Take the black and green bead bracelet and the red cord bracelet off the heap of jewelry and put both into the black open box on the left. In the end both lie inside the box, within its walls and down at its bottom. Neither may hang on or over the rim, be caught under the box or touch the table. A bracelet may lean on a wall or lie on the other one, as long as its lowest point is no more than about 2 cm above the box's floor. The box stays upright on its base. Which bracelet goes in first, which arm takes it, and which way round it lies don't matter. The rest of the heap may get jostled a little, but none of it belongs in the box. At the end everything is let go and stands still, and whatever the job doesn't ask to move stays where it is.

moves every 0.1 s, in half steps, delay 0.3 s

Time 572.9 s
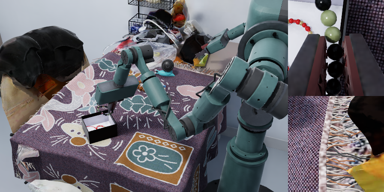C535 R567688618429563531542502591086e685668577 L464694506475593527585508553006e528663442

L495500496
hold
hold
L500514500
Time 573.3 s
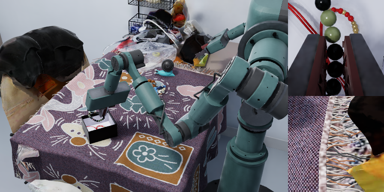C535 R567688618429563531542502591086e685668577 L458695501474593527584508553006e525664438

L500526500
L502544499
L500558500
L502550499
L502538499
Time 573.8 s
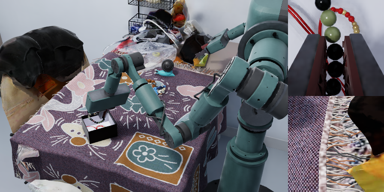C535 R567688618429563531542502591086e685668577 L458700501474593528585508553006e526665436

L500530500
L500522500
L500510500500500500514
L500502500500500500510
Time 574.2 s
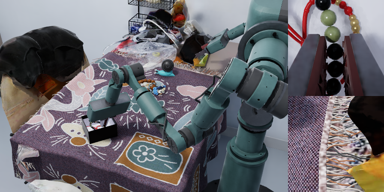C535 R567688618429563531542502591086e685668577 L459709501475593528585508552006e528667434

hold
hold
hold
hold
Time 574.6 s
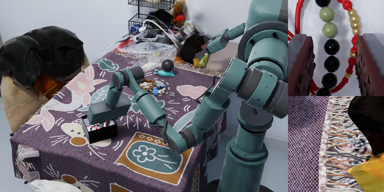C535 R567688618429563531542502591086e685668577 L459711501475593527585508552017e528668434

L500480500
L499462498
L500434500
L500412500
L509424491500500500507
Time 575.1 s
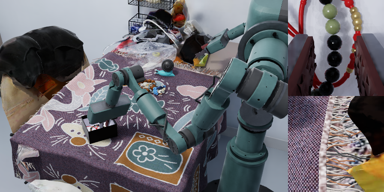C535 R567688618429563531542502591086e685668577 L458709500475593527585508553017e527667434

L519442482500500500506
L531464471500500500520
L540478463500500500518
L543484457500500500523
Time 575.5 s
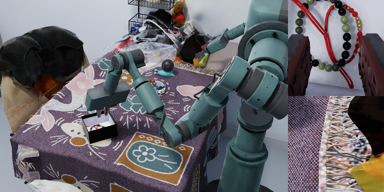C535 R567688618429563531542502591086e685668577 L459693498474593527584508553022e525665437

L543484457500500500517
L545488456499500498523
L545486456500500500518
L538488464500500500516
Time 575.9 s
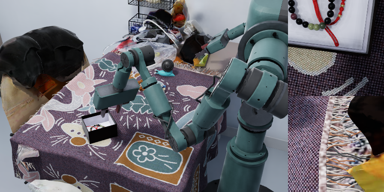C535 R567688618429563531542502591086e685668577 L468687491474593527584508553055e529668435

L531492471500500500510
L515496487
L505500497
hold
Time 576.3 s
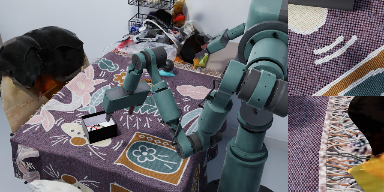C535 R567688618429563531542502591086e685668577 L477684483474593527584508553084e534671433

hold
hold
hold
hold
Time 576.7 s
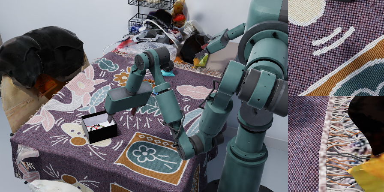C535 R567688618429563531542502591086e685668577 L478684482474593527584508553086e534672432

hold
hold
hold
hold
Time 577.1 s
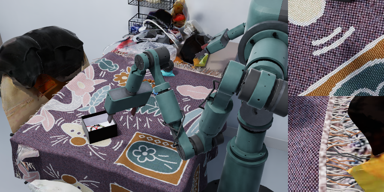C535 R567688618429563531542502591086e685668577 L478684482474593527584508553086e535672432

hold
hold
hold
hold
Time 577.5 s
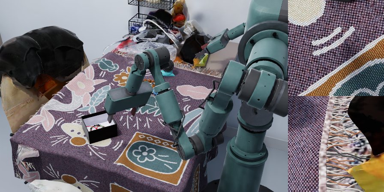C535 R567688618429563531542502591086e685668577 L478684482474593527584508553086e535672432

done
